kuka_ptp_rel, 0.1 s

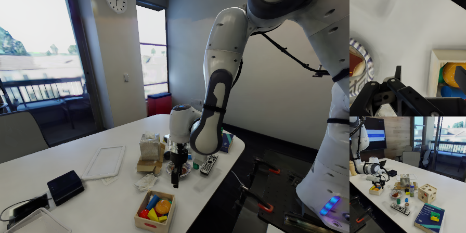R joints 9 35 5 -136 -19 173 5, 463 154 121, 3 3 -100, -43 90 1, 74. Camera 159 533 617, 60 -72 -36, -77 -63 -2

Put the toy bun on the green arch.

PTP_REL {A1 1.63, A2 1.28, A3 0.49, A4 2.14, A5 0.60, A6 -1.47, A7 1.12}
GRIP(74.1)
